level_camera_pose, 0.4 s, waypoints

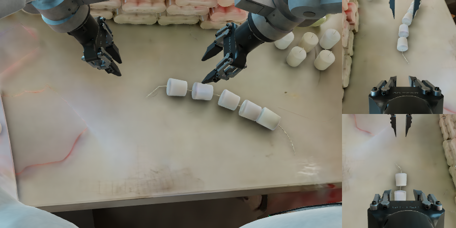R 191 757 467, -36 93 2, 3 -1 100, 51. L 17 778 470, 48 88 0, 1 0 -100, 29. Camera 861, 14 89 43, 99 -16 0
R548689367464593502503499600051 L504695368548588500501500400029

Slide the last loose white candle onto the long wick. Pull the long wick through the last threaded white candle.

R548689367464593502503499600052 L504695368548588500501499400030
